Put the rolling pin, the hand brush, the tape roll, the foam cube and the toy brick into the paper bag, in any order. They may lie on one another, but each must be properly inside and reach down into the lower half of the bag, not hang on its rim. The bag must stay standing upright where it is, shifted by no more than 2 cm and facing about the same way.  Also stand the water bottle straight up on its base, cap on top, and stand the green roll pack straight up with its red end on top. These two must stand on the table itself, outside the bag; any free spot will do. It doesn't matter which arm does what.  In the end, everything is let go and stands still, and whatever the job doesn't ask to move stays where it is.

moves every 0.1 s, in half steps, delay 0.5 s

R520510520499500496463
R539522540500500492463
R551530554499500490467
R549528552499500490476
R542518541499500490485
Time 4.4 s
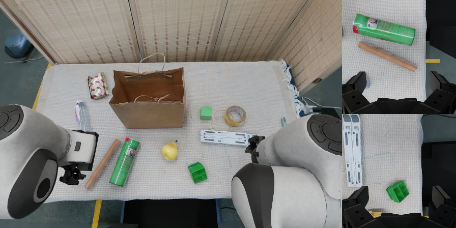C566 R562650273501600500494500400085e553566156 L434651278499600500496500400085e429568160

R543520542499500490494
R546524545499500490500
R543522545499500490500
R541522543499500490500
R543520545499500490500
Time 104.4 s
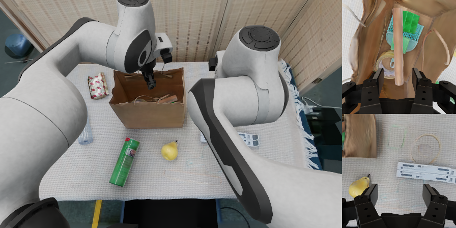C566 R540644323500599510600500503061e552559199 L479649353499600500537501407039e439572241

hold
hold
hold
hold
hold
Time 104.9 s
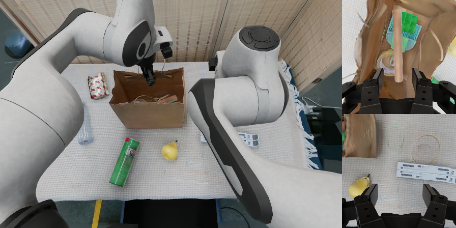C566 R540644323500599510600500503061e552559199 L479648353500600500536500407039e439572240

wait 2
L469500498500488503540
L441500497497478505540
L448500496497484505540
L455498497497484505533
L451500496497478505524
L429498496497476508514
L429500496495478507505
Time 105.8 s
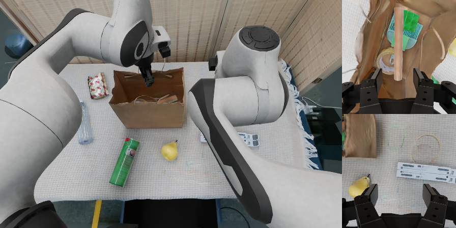C566 R540644323500599510600500503061e552559199 L472648353498600499544500410053e438571239

L437500495495476507500
L438500497495476507500
L432502496495476507500
L434504495493476507500
L439506498494478505500
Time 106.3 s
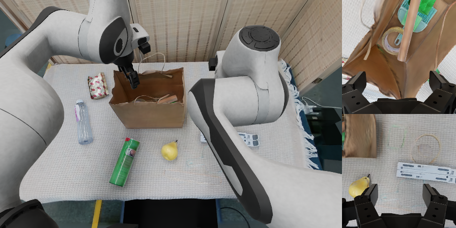C566 R540644323500599510600500503061e552559199 L457648352494600495560500420085e436570238

L439512501494476505500
L438516499494474505500
L445516498494478505500
L446520500494476505500
L446526497491474505500
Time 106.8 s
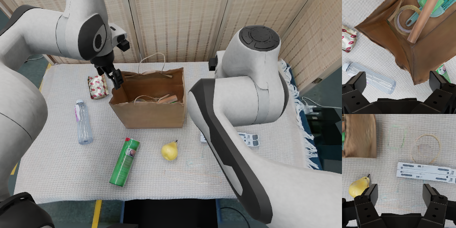C566 R540644323500599510600500503061e552559199 L439649350491599488577499436085e433570239

L449528500493478504500
L450532501493478504500
L453534499493474504500
L456536499491476502500
L456542502493478501500
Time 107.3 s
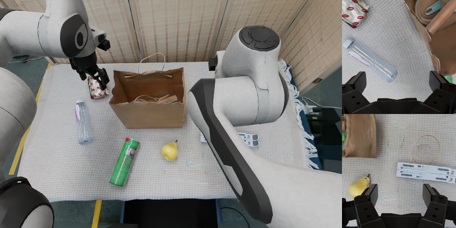C566 R540644323500599510600500503061e552559199 L424654349491598480590500456085e430573243

L459544499493476501500
L462544499493476501500
L460548501493476501500
L460550501493476501500
L463550501493478501500
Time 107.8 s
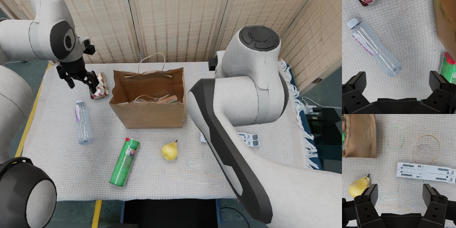C566 R540644323500599510600500503061e552559199 L411664349494596472597500477085e426578250

L462550502492476500500
L462548502492476500500
L464544502492480500500
L477528502496488501500
L486518502497490500500
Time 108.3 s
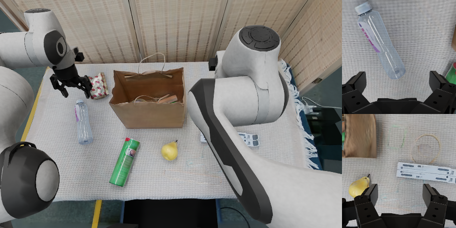C566 R540644323500599510600500503061e552559199 L400678348500594466600500499085e422585256

L487516501497488500500
L482524500496488498500
L484522501497492500500
L491512502497494500500
L496508501497494500500
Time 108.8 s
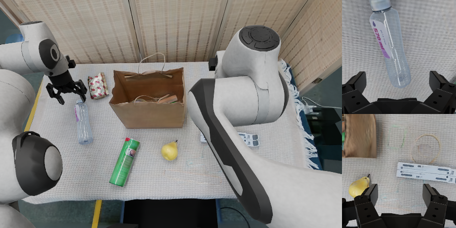C566 R540644323500599510600500503061e552559199 L392687348506592461599500515085e417593262

L493512501497494500500
L490514501
L491510502499494501500
L494508503
L499504501
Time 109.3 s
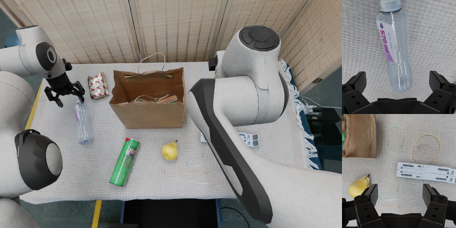C566 R540644323500599510600500503061e552559199 L389691347510591460597500523085e415596264

hold
hold
hold
hold
hold
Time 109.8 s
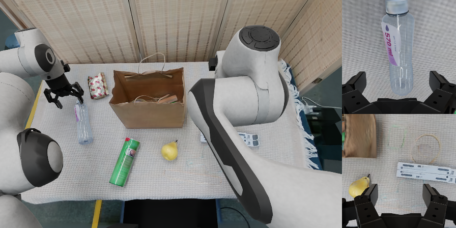C566 R540644323500599510600500503061e552559199 L387694347511591459596500527085e414598265

hold
L503528489499496499500
L508554479499492499500
L510572472501492499500
L510562475
L510544478501496501500
L506524486
L503522489
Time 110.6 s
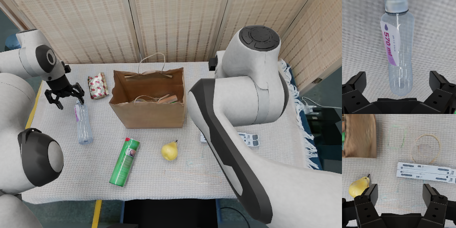C566 R540644323500599510600500503061e552559199 L388699345513590459596500529085e414598265

L503520489
L505524488
L505520490
L503514495
L502512496
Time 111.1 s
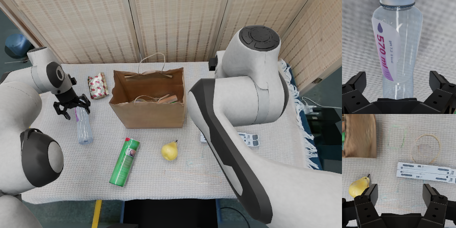C566 R540644323500599510600500503061e552559199 L390710341514590459595500532085e415598265

L500514494
L502514493
L502514493
L503508497501500499460
L501502499501500499460
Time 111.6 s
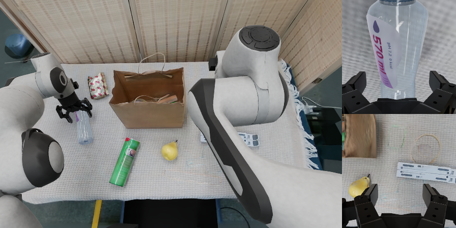C566 R540644323500599510600500503061e552559199 L391715338514590459595500532085e415598265

L500500500500500500460
L500500500500500500460
L500500500500500500460
L500500500500500500460
L500502500500500500460
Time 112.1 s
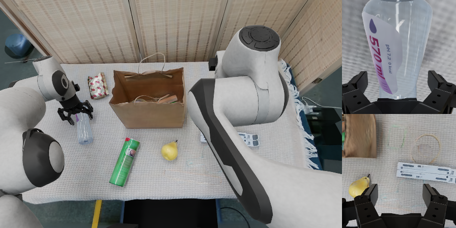C566 R540644323500599510600500503061e552559199 L391718337514590460595500532071e415598265

L500502500500500500460
L500502500500500500460
hold
hold
hold
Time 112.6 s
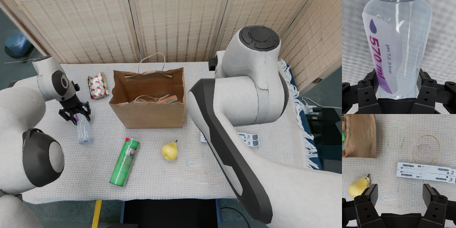C566 R540644323500599510600500503061e552559199 L391717337514590460595500532049e415597265

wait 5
L501470501504502502490
L501440501507504502490
L507438505519512507490
L508460506528516510490
L515490505532518509490
L512490505531518507490
L509480510534518508490
L512478508534518505490
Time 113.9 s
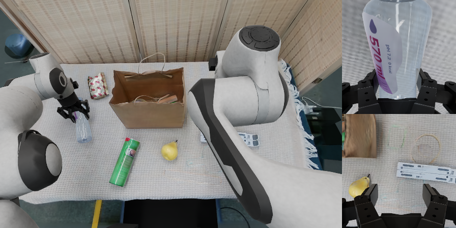C566 R540644323500599510600500503061e552559199 L391709339511593465596499528049e417592261

L514484506532516503490
L512484508532516503490
L512482511534518502490
L516482509534518499490
L514482509533518498490
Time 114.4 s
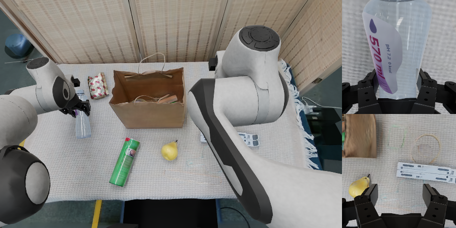C566 R540644323500599510600500503061e552559199 L395705342501600494599500512049e421579250

L514482509533518498490
L518482511534518496490
L518482511536518495490
L515482511534518493490
L512486511527516494490
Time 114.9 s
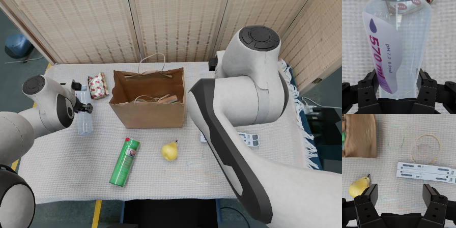C566 R540644323500599510600500503061e552559199 L398702346501597524600500496049e419573242

L509486510520512495490
L512486511522512494490
L511486506517508495490
L508484509524510494490
L515484511529516493490
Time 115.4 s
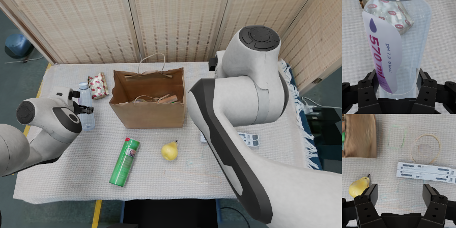C566 R540644323500599510600500503061e552559199 L401698348510586550598500480049e408574237

L517476517535518488490
L509482510533520489490
L515478511533520489490
L518474514532518488490
L515478511531518486490
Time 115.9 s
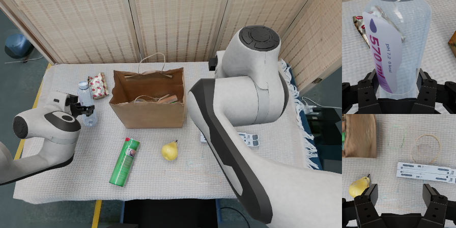C566 R540644323500599510600500503061e552559199 L404695351520574564596500470049e385585231

L509494508522512491490
L503506506512506495490
L503512506
L501506507504502499490
L501508504506502500490
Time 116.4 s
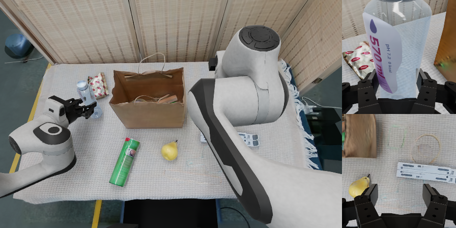C566 R540644323500599510600500503061e552559199 L408692354540550577589499454049e358611219

L500510503506504500490
L499510501504504499490
L497500503
hold
L499496501
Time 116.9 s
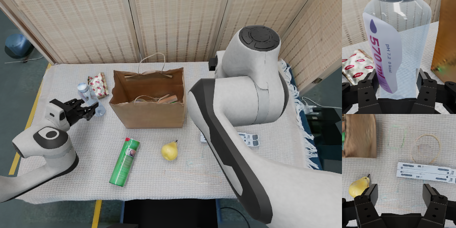C566 R540644323500599510600500503061e552559199 L409695355544544578588499452049e353623216

L499496501
L499496501
hold
hold
L500500500500500500536
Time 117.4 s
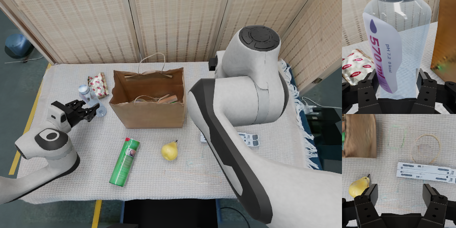C566 R540644323500599510600500503061e552559199 L409697355545543578587499451049e352628215

L500500500500500500536
L500500500500500500536
L500500500500500500528
L500500500500500500518
L500500500500500500509
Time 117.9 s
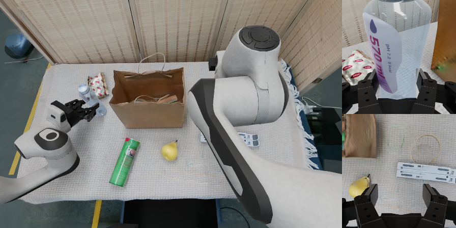C566 R540644323500599510600500503061e552559199 L409696355545543578587500450049e352627215

hold
hold
hold
hold
hold
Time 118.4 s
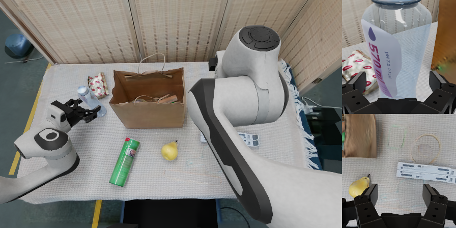C566 R540644323500599510600500503061e552559199 L409696355545543578587500450085e352627214

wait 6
R474514491497502500524 L488488481
R450528483496506501524 L478476461
R453526486497504500521 L481476461
R461524489497504500512 L494488481
R458526486496506498500 L507502505
R440534481494504500500 L507502510
R439534482496504498500
R447532486496506501500
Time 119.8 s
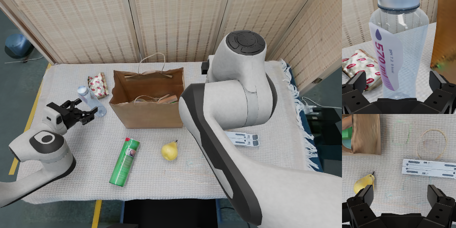C566 R532648321500600508600500500081e551559200 L405693349545543578587500450085e352625211

R447532486496506501500
R443534484496506501500 L502498496
R441532483494506500500 L496496493
R443532484494506500500 L493492490
R443532484496506498500 L491490487
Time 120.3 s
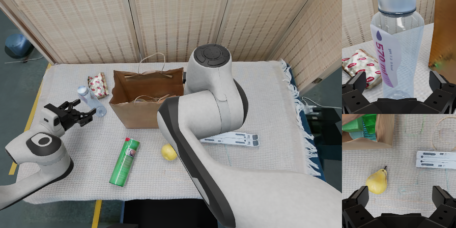C566 R518655316500600503600500496085e549560203 L405693350545543578587499450085e352623208

R444532486497506500500 L494490484
R443532484496504501500 L492490485
R444532486496504501500 L492490485
R444532486494506500500 L491490484
R441530485496506501500 L491490484
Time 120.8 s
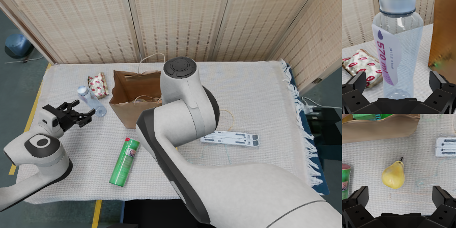C566 R503664311500600498599500490085e547561208 L405692348545542579587500450085e352623206

R441532485496506501500 L492490485
R444532486496506501500 L494488487
R443532484494504500500 L495488488
R441530485497504500500 L495488488
R441530485497506500500 L495488488
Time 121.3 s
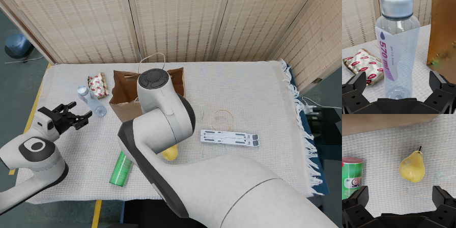C566 R487673306499600493599500485085e545563215 L402690344545542579587500450085e352620202

R443532484496506501500 L496486490
R443532484496506501500 L496486490
R445530487496506501500 L495486491
R448528487496504501500 L495488491
R465518494 L496492493
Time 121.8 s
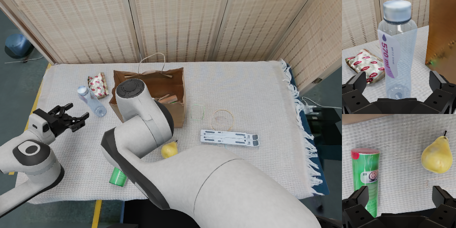C566 R472681301498599488598500480085e541567223 L401687341545542579587500450085e352617198

R475514496499502501500 L497494494
R476512494497504500500 L499494496
R472514493 L497494494
R478512496 L497494494
R486508499 L499496496
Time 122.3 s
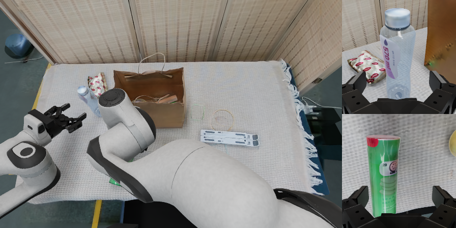C566 R459688297496599484597500476085e536572230 L400684339545542579587500450085e353615195

R487506498500502500500 L500496497
R485508498 L499498499
R489508499 L497496497
R489506499499502501500 L497496497
R489506499 L499496496
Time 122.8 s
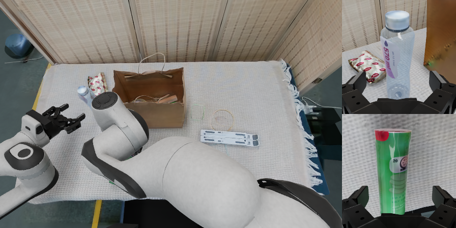C566 R454691295496598482597500475085e534574234 L399682339545542579587500450085e354614193

R493502501
hold
hold
hold
hold
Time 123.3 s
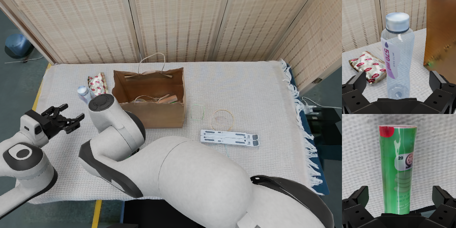C566 R451693294495598481596500473085e533575235 L399682338545542579587500450085e354613193

hold
hold
R500528500
R499554501
R499576501
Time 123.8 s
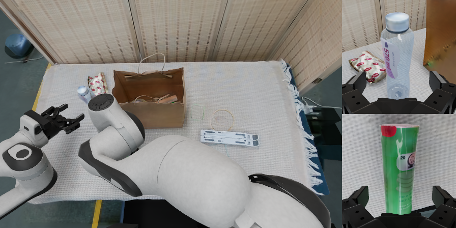C566 R450693294495598481596500473085e532577236 L399682338545543578587500450085e354613192

R497568500
R496550498
R497526500
R497524500
R499524499
R496530496
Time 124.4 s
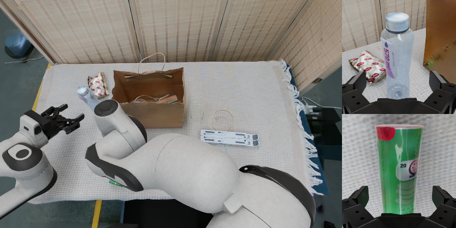C566 R451706294495598481596500473085e531580240 L399682338545543578587500450085e354613192

R497524497
R500516500
R500514500
R499518499
R497518497
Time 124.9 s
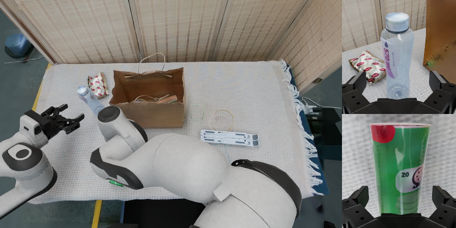C566 R450713293495598481596500473085e529583243 L399682338545543578587500450085e354613192

R499514499
R500508500501500499460
R499504501501500499460
R499502501500500500460
R499502501501500501460
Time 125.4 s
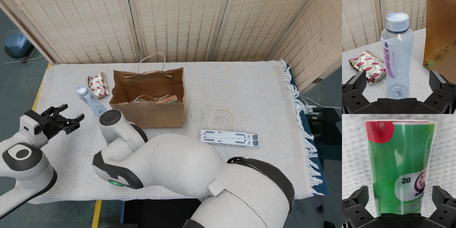C566 R450717292495598481596500473085e528585244 L399682338545543578587500450085e354613192

R501502501500500500460
R500502500500500500460
R500502500500498500460
hold
hold
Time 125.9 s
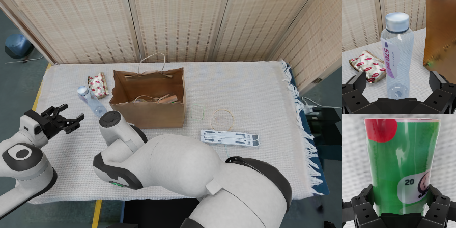C566 R450717292495598481596500473065e528586244 L399682338545543578587500450085e354613192

hold
hold
hold
hold
hold
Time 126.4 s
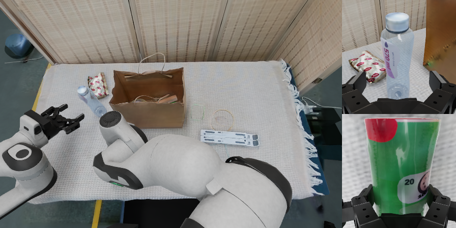C566 R450717292495598481596500473065e528584243 L399682338545543578587500450085e354613192

hold
R501472499504498499490
R503442497509498498490
R507436493522494494490
R511456488530490492490
R511486485536488492490
R510488491537488494490
R512478495537490494490
R510478491536490495490
R510482491537488496490
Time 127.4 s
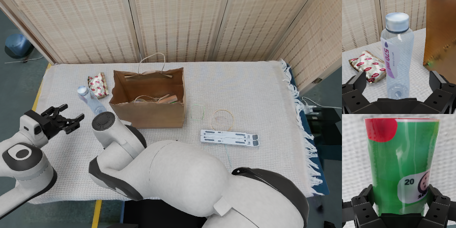C566 R451707291499600495598499478065e529578236 L399682338545543578587500450085e354613192

R512482492538488498490
R512478492538488498490
R510476491537488499490
R509478492538490501490
R512480492537490502490
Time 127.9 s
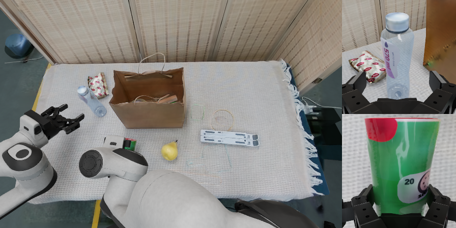C566 R453704289504596527600499490065e527571224 L399682338545543578587500450085e354613192

R512480492538488501490
R512478492537488502490
R510478491537488505490
R509478489537488505490
R509476489538488506490
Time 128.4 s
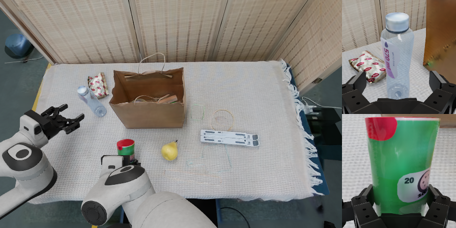C566 R455699286500582558600499501065e528567215 L399682338545543578587500450085e354613192

R508476488538488506490
R508476488536488508490
R509478489536488508490
R509476489536488508490
R509478489535488509490
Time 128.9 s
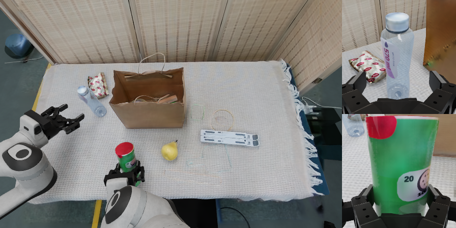C566 R458694284490558581599499513065e529566210 L399682338545543578587500450085e354613192

R503496492522492507490
R502512496511496503490
R499514501505498503490
R497508500505498503490
R500510497505498503490
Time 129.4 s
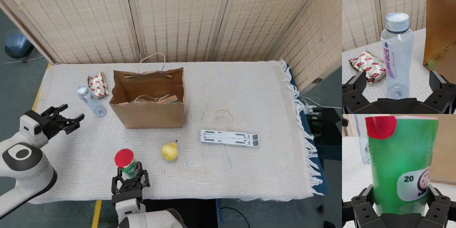C566 R460689281478528593597499523065e526566207 L399682338545543578587500450085e354613192

R500510497505498503490
R500510500505498503490
R499504499
hold
R497496500
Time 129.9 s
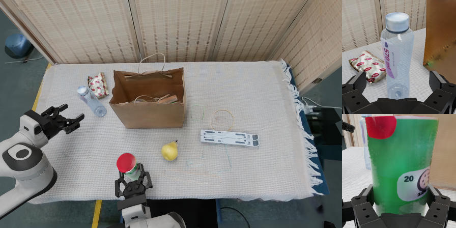C566 R461693281475522594597500526065e521569209 L399682338545543578587500450085e354613192

hold
hold
hold
hold
R501498499501500499520
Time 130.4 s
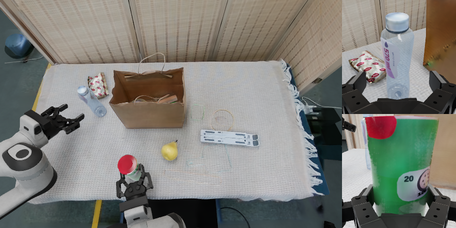C566 R461694280474519595596500527065e518570211 L399682338545543578587500450085e354613192

R501500499501500499520
R500500500500500500520
R499500499500500500513
R500500500500500500505
hold
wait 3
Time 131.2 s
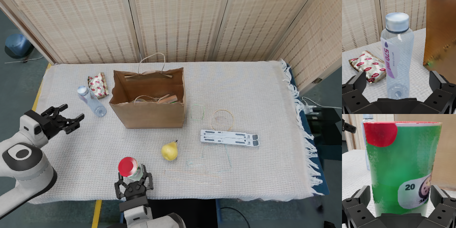C566 R461694280474519595596500527085e519570210 L399682338545543578587500450085e354613192

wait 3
R507494475
R514486447
R518478427
R518478436
R514484453
R507492472
R506492476
R507492478
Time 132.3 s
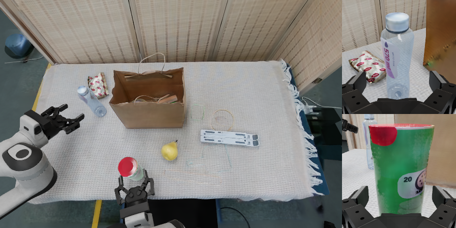C566 R463692271474519595596500527085e520568207 L399682338545543578587500450085e354613192

R506490473
R504492478
R504496483
R504496486
R502494485
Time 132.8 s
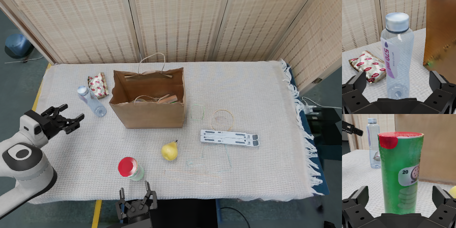C566 R466689263474519595596500526085e524566201 L399682338545543578587500450085e354613192

R502494485
R504496486
R503496492
R500498497
hold
